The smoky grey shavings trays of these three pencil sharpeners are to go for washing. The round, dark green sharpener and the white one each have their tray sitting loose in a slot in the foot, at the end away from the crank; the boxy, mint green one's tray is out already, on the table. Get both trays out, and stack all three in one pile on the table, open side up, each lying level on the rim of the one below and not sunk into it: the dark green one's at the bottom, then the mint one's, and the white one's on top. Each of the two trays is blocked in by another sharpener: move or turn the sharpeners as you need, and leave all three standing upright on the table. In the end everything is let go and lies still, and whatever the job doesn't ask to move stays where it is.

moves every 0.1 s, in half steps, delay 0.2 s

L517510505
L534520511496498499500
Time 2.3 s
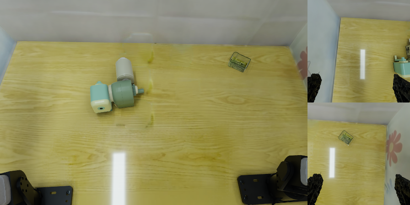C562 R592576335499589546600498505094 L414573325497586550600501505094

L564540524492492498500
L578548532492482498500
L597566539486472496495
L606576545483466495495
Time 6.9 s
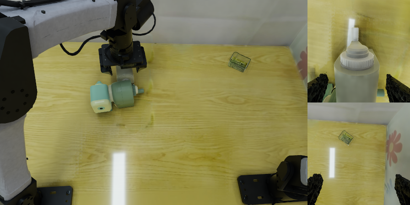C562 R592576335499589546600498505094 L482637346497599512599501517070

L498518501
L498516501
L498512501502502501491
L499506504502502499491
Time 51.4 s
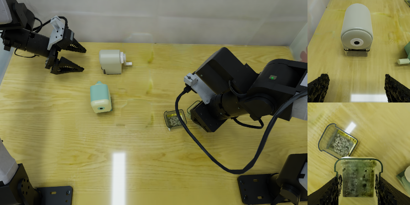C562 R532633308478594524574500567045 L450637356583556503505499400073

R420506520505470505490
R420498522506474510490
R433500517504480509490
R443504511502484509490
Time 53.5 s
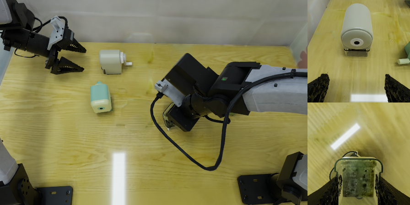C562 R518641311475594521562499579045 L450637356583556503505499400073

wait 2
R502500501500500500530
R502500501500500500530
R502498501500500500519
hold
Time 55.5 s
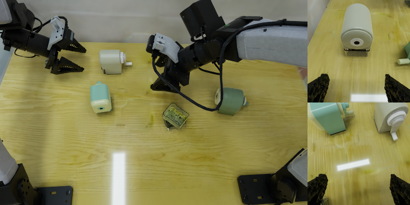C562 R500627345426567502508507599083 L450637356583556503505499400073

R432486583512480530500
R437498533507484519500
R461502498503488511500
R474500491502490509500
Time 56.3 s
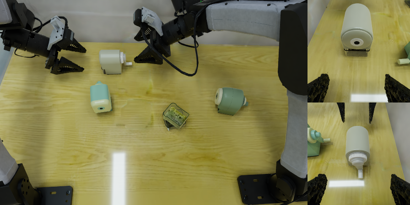C562 R489628358418557497498502600083 L450637356583556503505499400073

R495498503500498506500
R495498503
hold
hold
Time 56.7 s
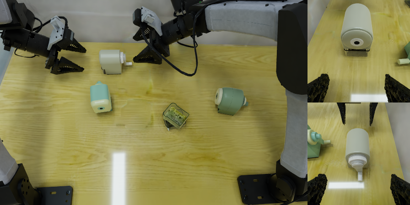C562 R488627359416554497496501600083 L450637356583556503505499400073

R502504499
R502504499
R502504499
R502504499
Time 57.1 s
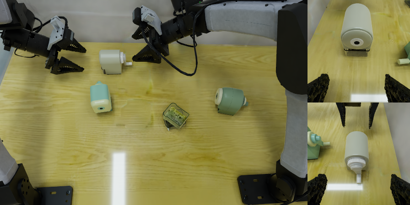C562 R488627359416553497496501600083 L450637356583556503505499400073

R502504499
R503504497
R501504496
R502504499
R502504499
R502504499
R501504496
R503504497
R502504499
R502504499
R501504496
R478516496 L505506497
R458528495 L509510496
R435538497 L519518497500498500500
R419540501 L530526496500496500500
R424524513508502500500 L535526495
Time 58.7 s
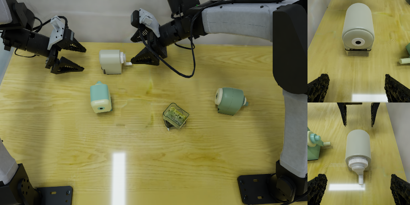C562 R484632357416554494496505600083 L450638357583556505505501400073

R433504525514504504500 L532516498500498500500
R448490531515506506500 L520502503
R457488530515506506500 L510496503
R464490525514504504500 L507496498
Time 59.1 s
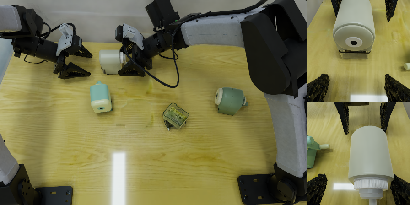C562 R475639355417555491494507600083 L454642356583556504505499400073

R466490520512502503500 L507496496
R472486519512502503490 L506496493
R478482521512502503490 L506494493
R482480522512502503494 L506494493
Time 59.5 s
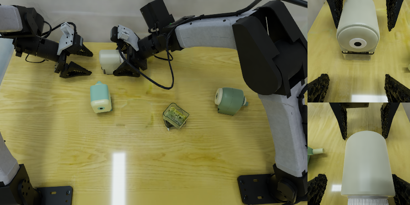C562 R472641355417555492494507600080 L454643357582556505506500400073

R484480522512502503500 L505490497
R485482519512502503500 L504490501
R487484519512502503500 L501488502
R488486515510502503487 L501490502
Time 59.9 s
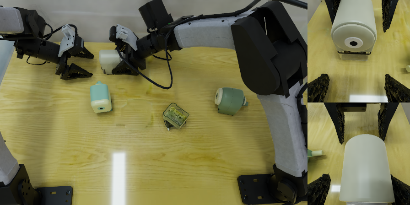C562 R471640356417555492495505600074 L455643355583556504506498400073

R491488512508502502487 L499494502
R495494505504500501493
hold
hold
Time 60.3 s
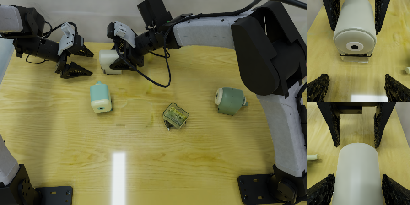C562 R470638357416554495495502600062 L455642356582556505506500400073

hold
R500502500500500500480
R500500500500500500480
R500500500500500500490
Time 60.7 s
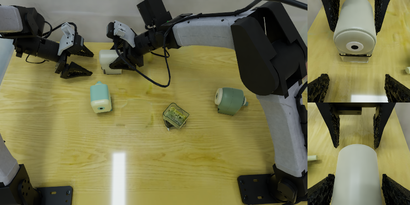C562 R470638357416554495495501600052 L455642356582556505506500400073

R500500500500500500494
R500500500500500500494
R500500500500500500494
R500500500500500500504
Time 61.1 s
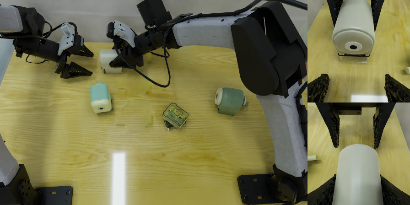C562 R470638358416554495495501600049 L455642356582556505506500400073

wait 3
L510506503
L520512503500502500500
L529518508
L537522510
L533524509
L529526508
L522526502
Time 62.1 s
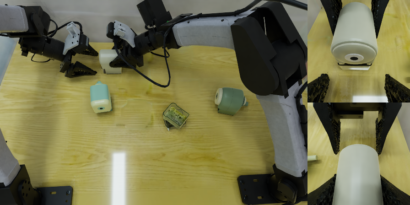C562 R470638358416554495495501600049 L460642357582556504504502400073

L519526499494498500500
L513524497494498500492
L507520498496500501492
L503522497496500501495
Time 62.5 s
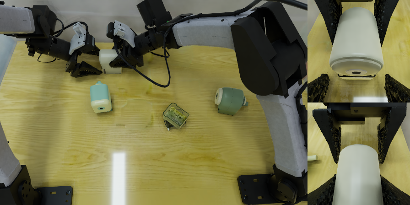C562 R470638358416554495495501600049 L463643358583556504504502400070

L503522497
L503520497
L503520497
L503520497496500501493
L501518496496498501493
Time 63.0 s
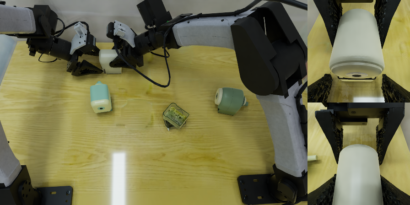C562 R470638358416554495495501600049 L463643358583556504504502400066

L501512498
L500506500
hold
hold
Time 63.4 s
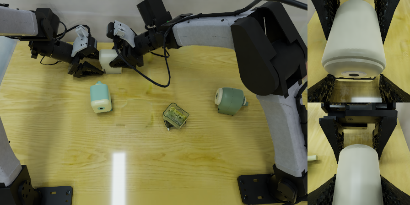C562 R470638358416554495495501600049 L463645357583556504505500400059

L498502499500500500478
L498502499500500500478
L498502499500500500489
L498502499500500500493
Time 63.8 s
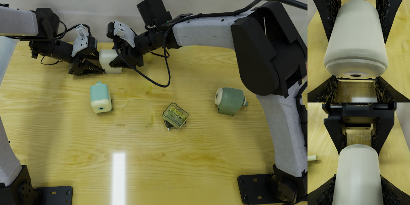C562 R470638358416554495495501600049 L463645357583556504505500400046

L498502499500500500493
L498502499500500500492
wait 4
R500500500500500500490 L492502498
L484500498
R500500500500500500504 L476500498
L468500495
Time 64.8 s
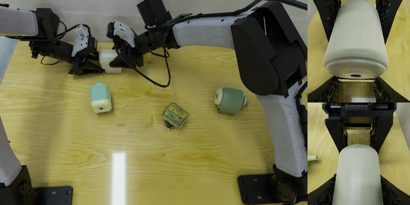C562 R470638358416554495495501600049 L464645357583556504505500400046

R500500500 L460500495
L455500496
R506502502 L449500498
R508502502498500499490 L444500501
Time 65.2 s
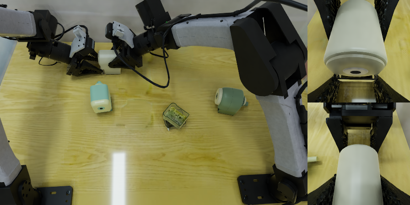C562 R469638357416554495495501600049 L462645357584554503504500400046

R509502505 L439500502498498506490
R511500505498500499504 L435500503498496508490
R509502505 L442500501498498508490
R506502502 L448498500498500508490
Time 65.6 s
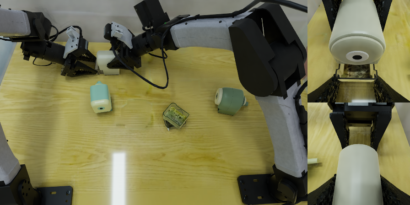C562 R469638357416554496495501600049 L455645357585553504505500400046

R500500494 L455498496498502508490
R498500493 L456498494498504508490
R498500493 L454498494498504508490
R498502493 L454498494498502508490
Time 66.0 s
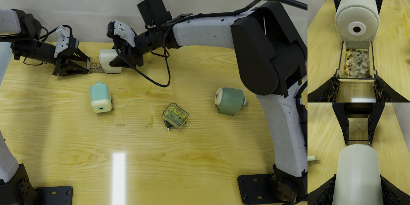C562 R470638358416554496496501600049 L450645357585553505505500400046

R498500493 L453486491498502508490
R498500493 L453474491498504508490
R497502495500500500538 L457442484496502507490
R499502496500500500538 L466412474493500504490
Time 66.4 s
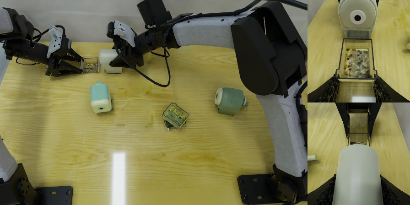C562 R470638358416554496495501600049 L445645357584554505506501400046

R517490498500500500522 L492378461493492504490
R533480501 L513342460498486506490
R566460495498498499500 L548334459502476507490
R595438493494496498500 L575352460501468504490
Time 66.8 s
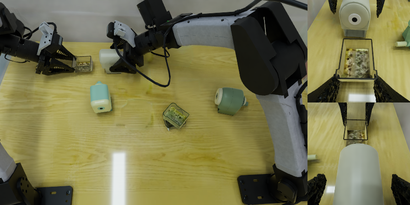C562 R470639357416555495495502600085 L442635354583555506508499400046

R616396492496494501500 L612394456499468502490
R621364491499492504500 L626418464504468501490
R624358471499492504500 L633436470511468499490
R623366453497490503500 L632440480519468499490
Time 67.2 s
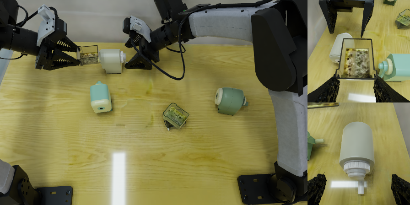C562 R487631360418557494496505600085 L459618342581557514519497402046

R608380446499494504500 L638458480522474494490
R594390445500498506500 L645468479525478490490
R567416444500498506500 L630498479519486491490
R549436443501498504500 L616514484517490492490
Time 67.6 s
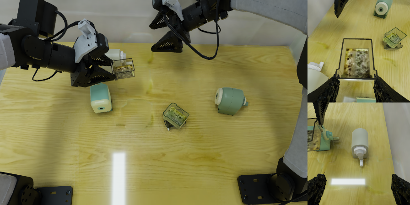C562 R504612358417556496496502600085 L483618329580557516521498402046

R527462453 L581520501512490495490
R514478464 L558528508507492498490
R509484475 L530508521509490498490
R508486479 L517484528514490495490
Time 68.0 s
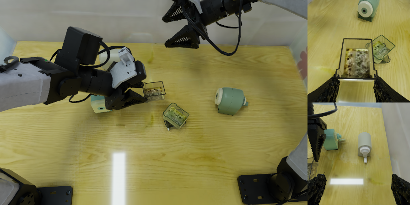C562 R509605354417555496495500600085 L498628320580559511518494402046

R507486481 L511468530518492495490
R507486481 L509466529518494495490
R506484485 L508468525516494494490
R505484491 L508468525516494494490
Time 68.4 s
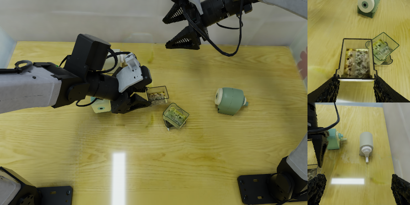C562 R510605352417555495495501600085 L499630320579560512520493402046

R503490497 L508470523514496495490
L506474516512496495490
R500504500 L506476510509498496490
R500504500 L504478507507500496490
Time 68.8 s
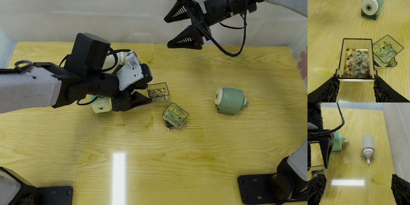C562 R510603351416554495495501600085 L500629323580558517522498403046

R500504500 L503486503
L501494502
L501496502
hold
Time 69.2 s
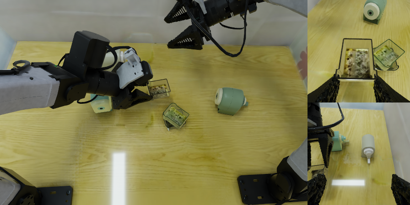C562 R510603351416554495495501600085 L500627323580557518522500403046

hold
hold
L502496501
hold
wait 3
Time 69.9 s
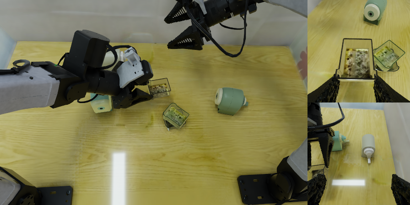C562 R510603351416554495495501600085 L501626323580556518522500403046

L513504483
L527506468
L544510454500498500490
L547514449500492500490
L537524456500490500490
L527526468500488500490
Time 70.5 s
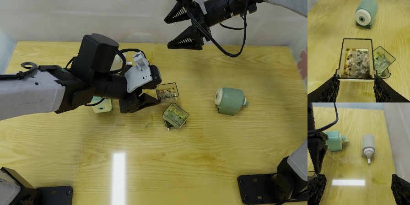C562 R510603351416554495495501600085 L508625317582555515518501402046

L517526482502486499490
L512530487502488501490
L505538489499490502490
L498542493497492503490
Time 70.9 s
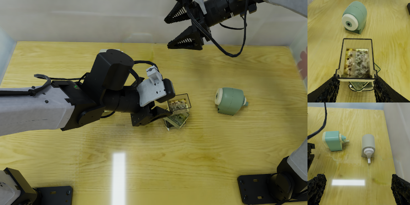C562 R510603351416554495495501600085 L514627311583554516519502402046

L491552495494492507490
L485556494494494509490
L488550492494494509490
L488542492495494509490
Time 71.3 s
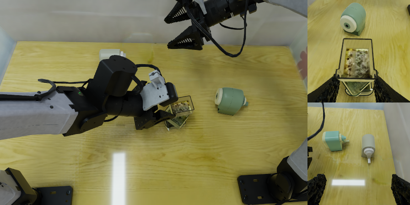C562 R510603351416554495495501600085 L515628310583553517520502402046

L489538495496494507490
L487538494496494507490
L486538496496494507490
L487538494494494507490
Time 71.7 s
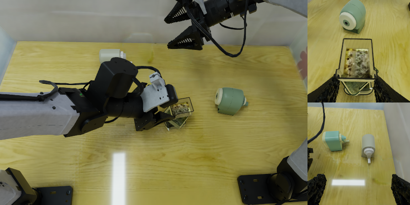C562 R510603351416554495495501600085 L515629310583553518520502402046

L489532495494496507490
L494518498
L498504501
hold
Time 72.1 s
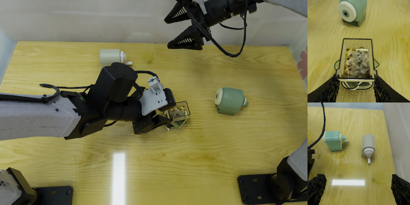C562 R510603351416554495495501600085 L513633310581556518522500402046

hold
hold
L498502499500500500530
L498502499500500500530
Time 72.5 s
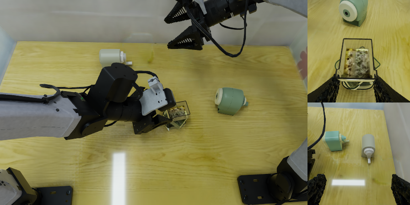C562 R510603351416554495495501600085 L513633310581556518522500402051

L499502498500500500519
hold
hold
hold
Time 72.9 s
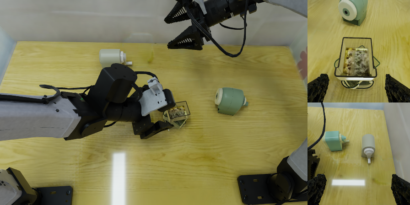C562 R510603351416554495495501600085 L513634309581556518522500402074

L486482498
L471466494
L448436486497502503500
L430416477495504505500
L434416478495504505500
L448424478497506503500
L472452482495508503500
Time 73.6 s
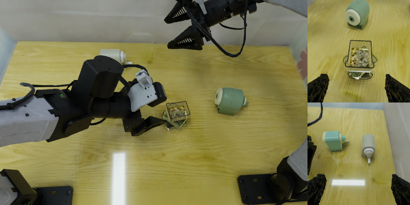C562 R510603351416554495495501600085 L505622309581555522525501403074

L485474486495510503500
L493484488495510503500
L496482491498508499500
L499476496501508498500
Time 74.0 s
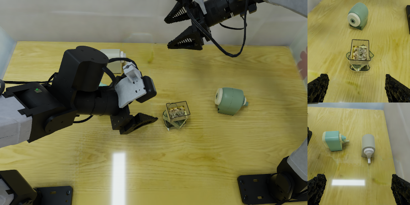C562 R510603351416554495495501600085 L501619307580557520525500403074

L501474498501506496500
L501476498503506497500
L501484496
L501490496
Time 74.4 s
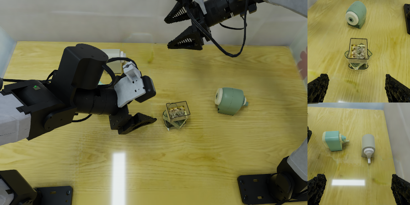C562 R510603351416554495495501600085 L501617307580557518522500403074

L500496500
hold
hold
hold
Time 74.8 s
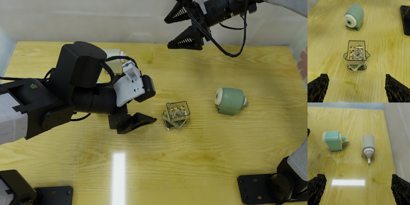C562 R510603351416554495495501600085 L501616306581556517521500402074

hold
hold
hold
hold
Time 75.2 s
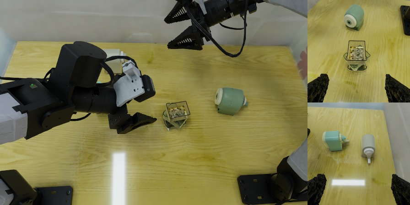C562 R510603351416554495495501600086 L501616307581556517521500402074

hold
hold
hold
hold
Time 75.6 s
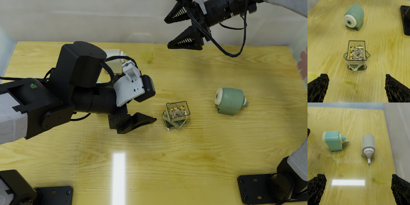C562 R510603351416554495495501600086 L501616307581556517521500402074

hold
hold
hold
hold
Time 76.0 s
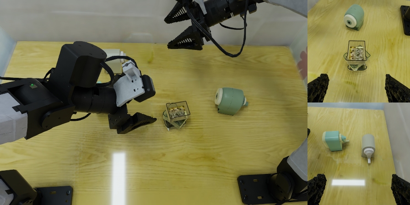C562 R510603351416554495495501600086 L501616307581556517521500402074

done
